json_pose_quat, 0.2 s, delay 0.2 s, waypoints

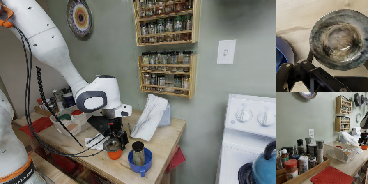R 336 -187 44, 0 0 -100, 27 96 0, 83. Camera -64 -598 518, 78 52 -35, 53 -85 -8
{"arm": {"position": [0.336, -0.187, 0.044], "rotation": [0.001, 0.135, 0.991, -0.001], "gripper": 0.083}}

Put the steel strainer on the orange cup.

{"arm": {"position": [0.334, -0.187, 0.057], "rotation": [-0.002, 0.134, 0.991, -0.003], "gripper": 0.043}}
